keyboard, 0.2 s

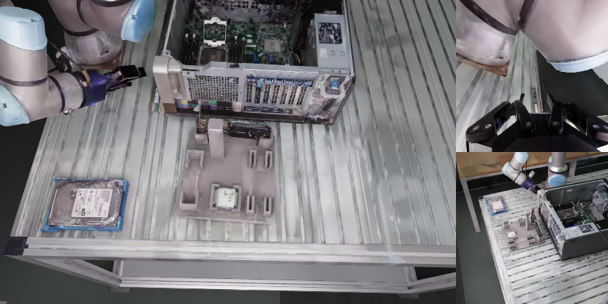R -233 646 539, 53 54 66, 76 -65 -7, 58. Camera 700, 0 89 46, 100 0 0

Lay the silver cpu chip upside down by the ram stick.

> r1 z5
